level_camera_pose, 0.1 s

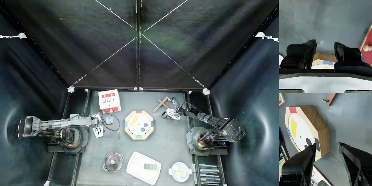R 184 1158 367, -68 73 9, 72 69 -6, 41. L -249 1089 264, 18 98 5, -29 0 96, 35. Camera 1247, 1 90 44, 100 -1 0
R546790342432573509572569494041 L438772316518598505471500596035

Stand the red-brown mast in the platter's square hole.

R549790348438578493578562502042 L437774316515599505471499596034
